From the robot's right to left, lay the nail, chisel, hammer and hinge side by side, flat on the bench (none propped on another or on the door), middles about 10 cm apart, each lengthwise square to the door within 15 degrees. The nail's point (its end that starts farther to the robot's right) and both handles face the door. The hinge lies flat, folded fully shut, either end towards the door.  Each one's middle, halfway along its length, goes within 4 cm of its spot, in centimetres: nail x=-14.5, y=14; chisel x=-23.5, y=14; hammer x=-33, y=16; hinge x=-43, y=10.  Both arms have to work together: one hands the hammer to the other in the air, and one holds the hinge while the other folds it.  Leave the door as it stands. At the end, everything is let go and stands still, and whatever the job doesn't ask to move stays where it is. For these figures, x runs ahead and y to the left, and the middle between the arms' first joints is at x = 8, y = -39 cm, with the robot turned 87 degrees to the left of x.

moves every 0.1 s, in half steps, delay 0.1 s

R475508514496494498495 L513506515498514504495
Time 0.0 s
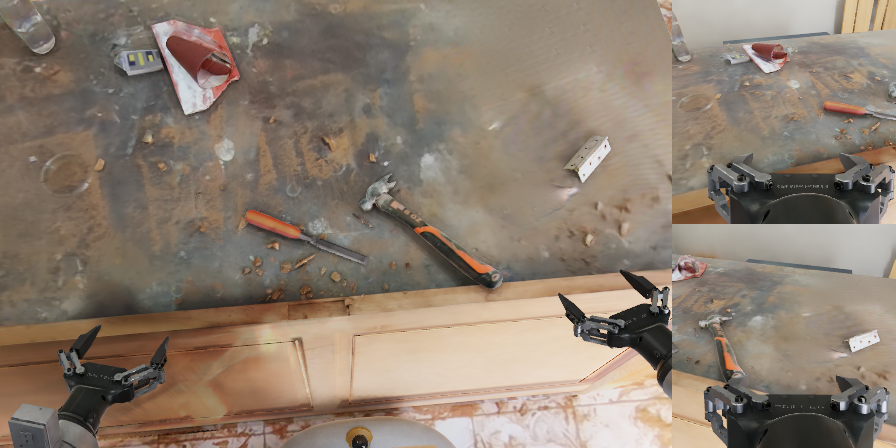C568 R592707312472557577594499535102e599670166 L425709294515558580598499483102e437660147

R450516531492490495495 L526510530496528506495
R454508529494490496500 L518510525498522506500
R450506529494488496494e565504545 L516514523498522506495e413480534
R446514534492488493495e618472564 L528516530495530508500e390472551
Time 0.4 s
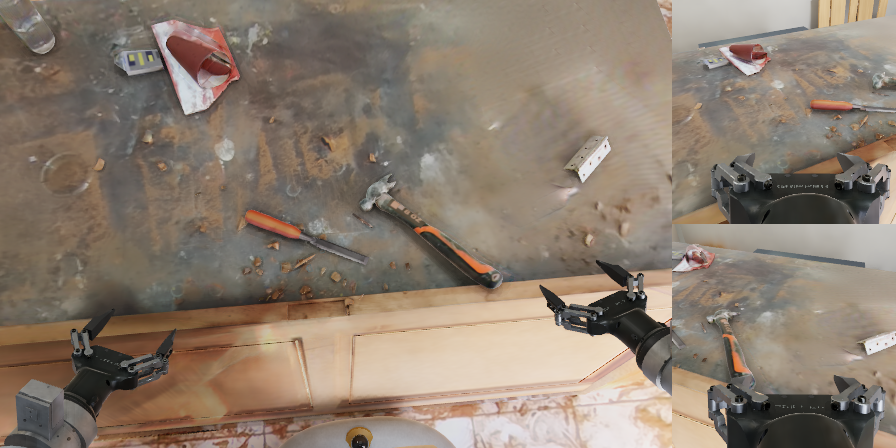C568 R585710316470561573592499539097e607672172 L429710299524560577595502468097e425660152

R454510523494490496500 L518512523495522508500
R455516519492488495494 L520512523496522506494
R444518530490488495495 L530516532493530508495
R463516519494488494500e604440589 L514512525498522506500e426474553
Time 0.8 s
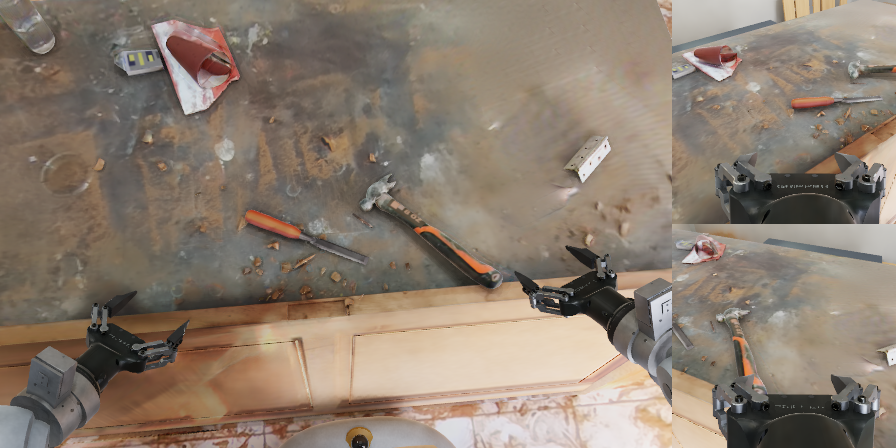C568 R576712322467565568589499545090e627666185 L434712305535563569587506451091e408656162

R465516518494488494494 L516514523498522506494e428464559
R454522525490490493495 L526520528493530508495
R444516534490486493492e572454647 L531514540493536510492
R448518532491486491495e556452646 L527518540493536510495
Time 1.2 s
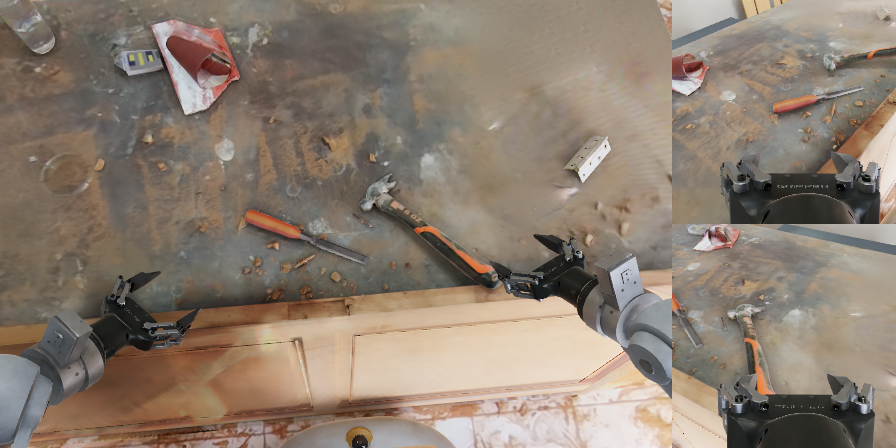C568 R566716327464570562586499551084e644657207 L440714311545567559574508434084e391650178

R454518535493488491493 L527518538495536510492
R452516535494488494495 L525520538495534510495
R456514535494488494493e508472619 L534518534495532508492e444392643
R476508522496494494500e508468581 L508514523495520508495e467418598
